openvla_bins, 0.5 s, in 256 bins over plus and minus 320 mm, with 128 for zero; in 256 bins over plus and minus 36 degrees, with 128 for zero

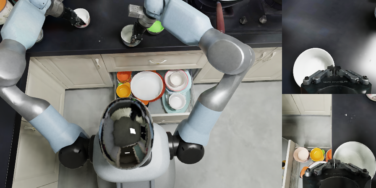R -52 -266 962, -38 27 89, -4 -96 27, 4. L -308 -384 1011, 36 -1 93, 53 82 -19, 5. Camera 1645, 0 -31 -95

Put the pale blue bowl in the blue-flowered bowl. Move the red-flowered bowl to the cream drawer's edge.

128 124 116 128 128 128 0 128 124 116 128 128 128 0
